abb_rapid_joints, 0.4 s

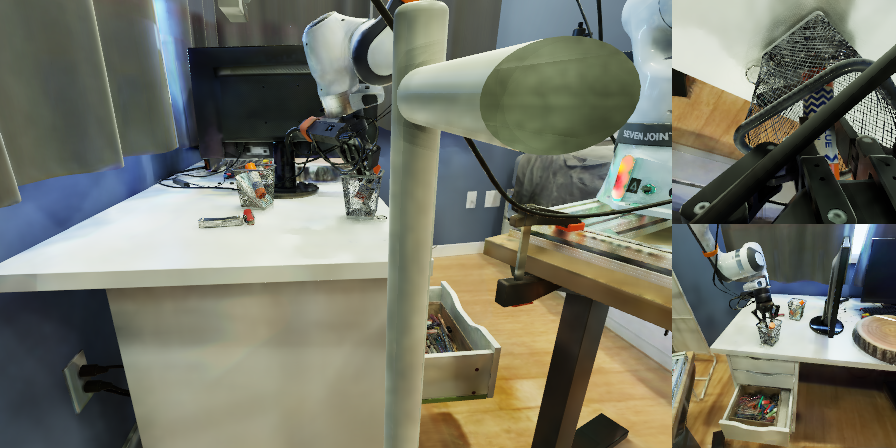R joints 54 31 -10 -117 -22 133 144, 424 326 96, 10 -40 -91, 98 18 3, 24. Camera -286 789 250, 84 -45 -31, -48 -88 0
MoveAbsJ [54.2,30.8,-9.7,-117.5,-22.0,133.3,143.7], vmax, fine, tool0;
g_MoveTo 23.8;

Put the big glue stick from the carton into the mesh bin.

MoveAbsJ [54.3,31.5,-9.9,-117.4,-22.6,135.1,145.3], vmax, fine, tool0;
g_MoveTo 0.0;
